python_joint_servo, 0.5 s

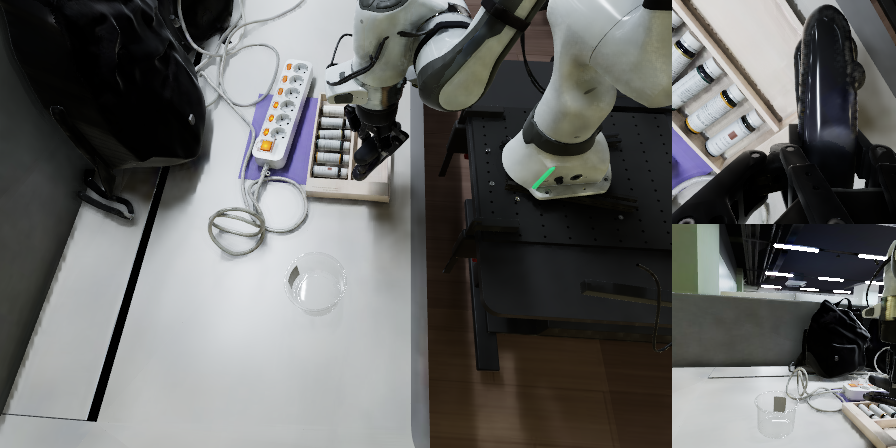R joints 34 -8 -30 -163 -7 155 -43, 351 36 136, -2 0 -100, -80 60 2, 37. Camera 383 585 875, 4 -45 -89, -100 -7 -1
arm.servo_j([0.590, -0.144, -0.524, -2.853, -0.122, 2.711, -0.748])
arm.gripper.move(0.037)

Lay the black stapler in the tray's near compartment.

arm.servo_j([0.549, -0.117, -0.722, -2.853, -0.162, 2.765, -1.269])
arm.gripper.move(0.000)
